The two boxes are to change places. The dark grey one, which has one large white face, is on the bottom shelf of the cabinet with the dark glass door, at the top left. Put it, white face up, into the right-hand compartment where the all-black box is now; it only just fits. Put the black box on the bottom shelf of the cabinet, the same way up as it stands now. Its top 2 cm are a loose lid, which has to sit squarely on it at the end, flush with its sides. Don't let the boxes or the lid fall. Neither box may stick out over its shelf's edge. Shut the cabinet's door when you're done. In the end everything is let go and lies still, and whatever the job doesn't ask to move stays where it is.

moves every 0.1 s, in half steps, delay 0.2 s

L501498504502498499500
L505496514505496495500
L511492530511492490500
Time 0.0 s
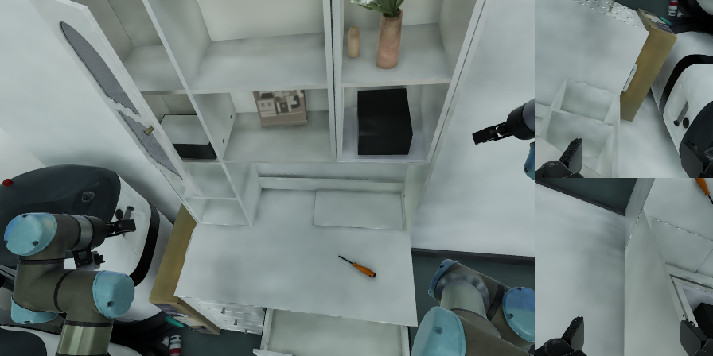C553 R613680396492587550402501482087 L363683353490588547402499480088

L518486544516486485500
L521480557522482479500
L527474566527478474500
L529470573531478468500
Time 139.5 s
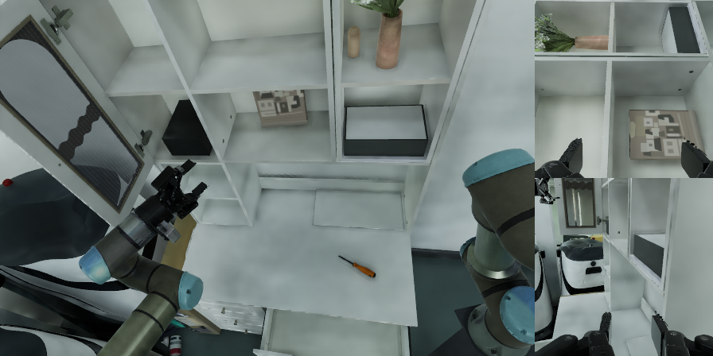C553 R626702370411526539540500592040 L430654373567500574500600500087

hold
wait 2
L495500503
L481496510
L458490520500494500500
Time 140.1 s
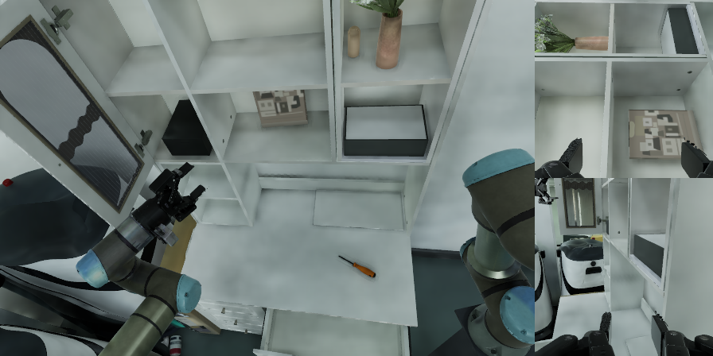C553 R626702370411526539540500592040 L430654373567500574500600500087

L431484530500490500500
L407480534500486500500
L384480535500484500500
L365478530500482500500
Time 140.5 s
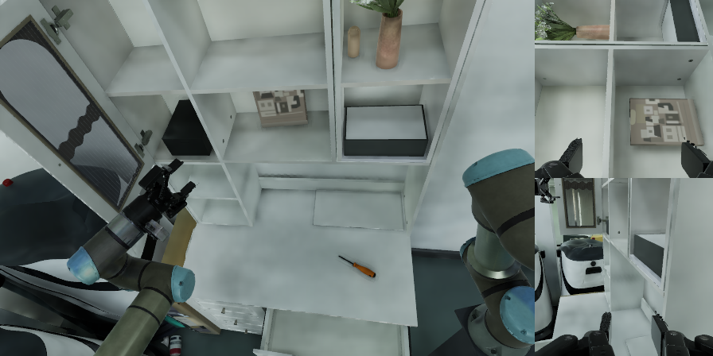C553 R626702370411526539540500592040 L418652377563500578500600500087

L346478523500480500500
L330478513500480500500
L319480500500480500500
L315482482500480500500
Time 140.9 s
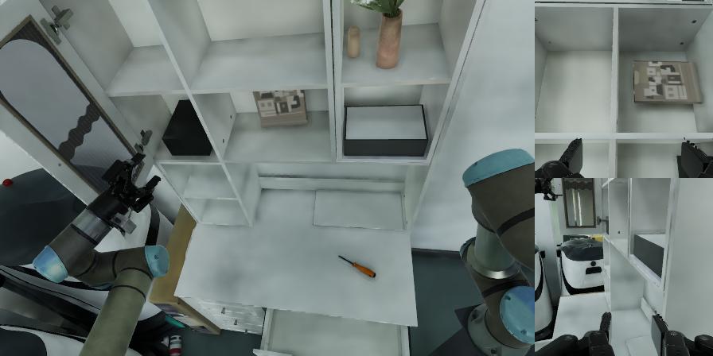C553 R626702370411526539540500592040 L391648382553500585500600500087

L315486466502480500500
L321488451500480500500
L332490439500480500500
L350492432500482500500
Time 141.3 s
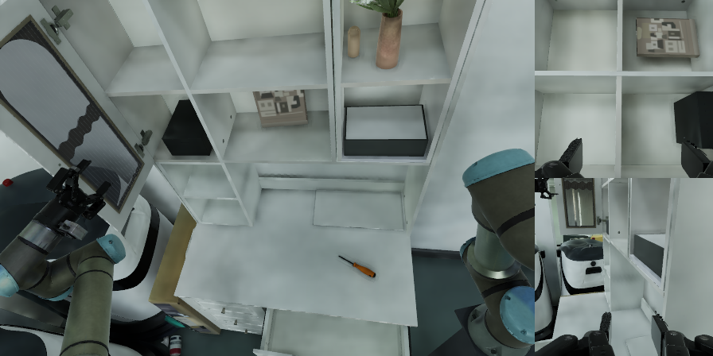C553 R626702370411526539540500592040 L357645376542500591500600500087

L373496431500484500500
L396498437500488500500
L424498448500490500500
L452498467
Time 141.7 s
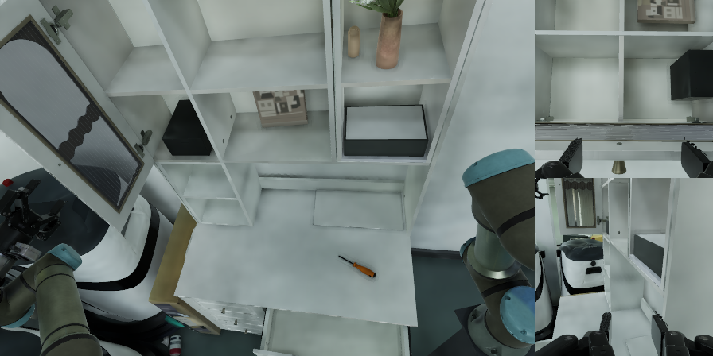C553 R626702370411526539540500592040 L332644364532500595500600500087

L481498485
L495500497
hold
hold
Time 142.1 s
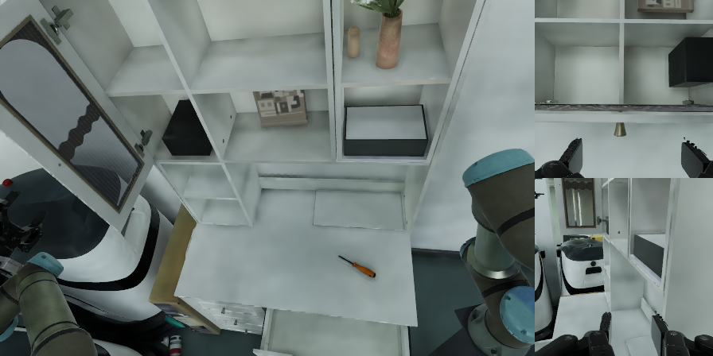C553 R626702370411526539540500592040 L327644360530500595500600500087

hold
L499504512500500500460
L499508522500502500460
L500510533500502500460
L499510531500502500460
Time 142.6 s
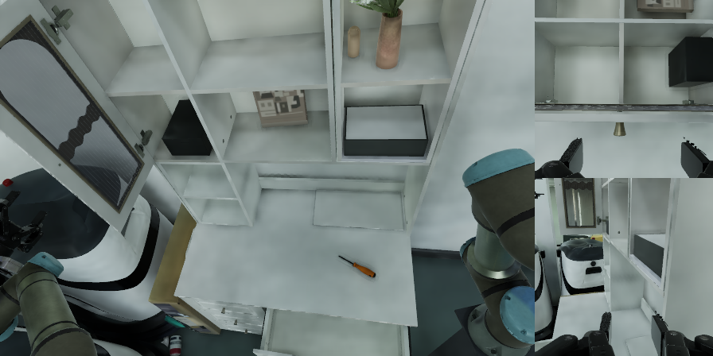C553 R626702370411526539540500592040 L326645361530500595500600500071

L498510532500502500466
L499510531500502500475
L499508529500500502486
L500508527
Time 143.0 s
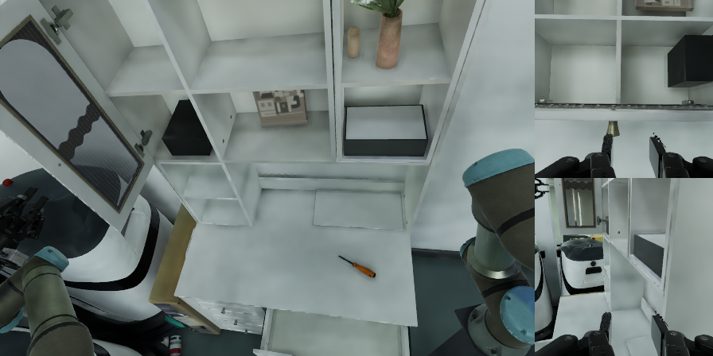C553 R626702370411526539540500592040 L326647367531500595501600500022

L499510529500502500500
L500510531
L500510533
L500510533
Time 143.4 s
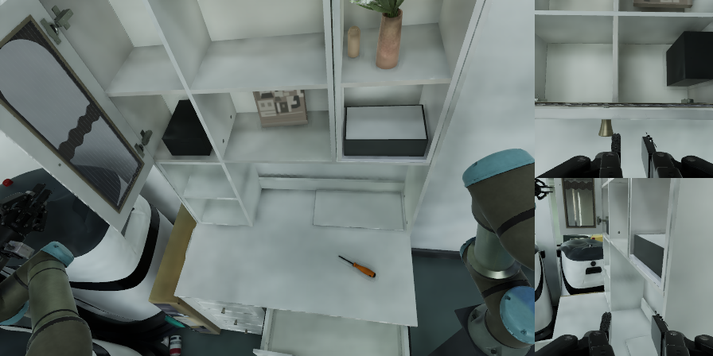C553 R626702370411526539540500592040 L326649372532500595501600500021

L498510532
L498508526502502500500
L504508526
L508510527
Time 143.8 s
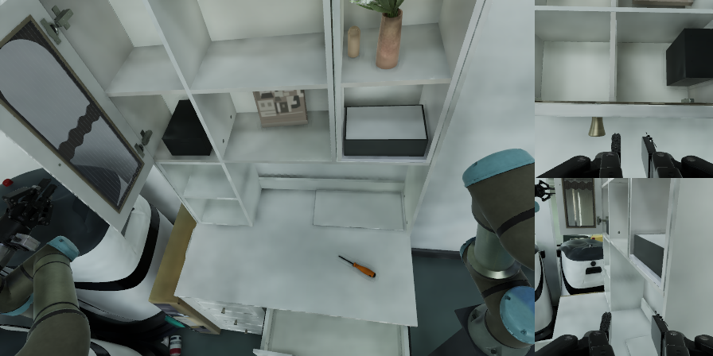C553 R626702370411526539540500592040 L326651378532500595501600500021

L513510530
L511512530
L510510527
L517508515
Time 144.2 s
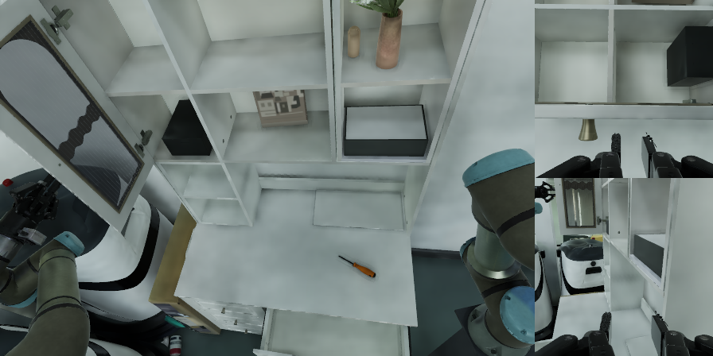C553 R626702370411526539540500592040 L327653382533499594501600500021

L526504502
L534500494
L533498494
L533498494
